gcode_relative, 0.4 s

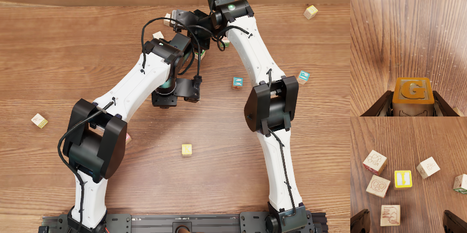R 547 -1 116, 22 62 -76, 98 -11 19, 65. L 348 54 92, -1 1 -100, -100 -1 1, 29. Camera 16 33 895, 33 -1 -94, -1 -100 1

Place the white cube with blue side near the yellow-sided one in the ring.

T1 G91 G1 X-4.1 Y-1.2 Z-19.6 A-0.5 B1.7 C-0.1 S66.1
T2 G91 G1 X-4.3 Y2.7 Z-16.0 A1.0 B1.5 C0.0 S18.5
